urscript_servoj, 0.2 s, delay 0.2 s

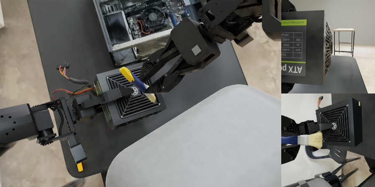R joints 41 -125 -45 -135 90 -18 -33, 260 -3 366, -23 74 -63, -97 -15 18, 20. L joints -48 69 -86 -112 -51 -28 16, 284 30 185, 7 -96 -28, -1 28 -96, 89. Camera 154 41 883, 18 -5 -98, -29 -96 0
servoj([0.7192, -2.1838, -0.7783, -2.3611, 1.5789, -0.3097, -0.5762]) # right
rq_move(200) # right
servoj([-0.8337, 1.2060, -1.4989, -1.9595, -0.8831, -0.4965, 0.2874]) # left
rq_move(9) # left

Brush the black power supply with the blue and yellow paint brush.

servoj([1.0513, -2.4764, -0.8997, -1.9728, 1.9407, 0.1554, -0.7285]) # right
rq_move(255) # right
servoj([-0.8343, 1.2056, -1.4987, -1.9595, -0.8831, -0.4965, 0.2884]) # left
rq_move(121) # left
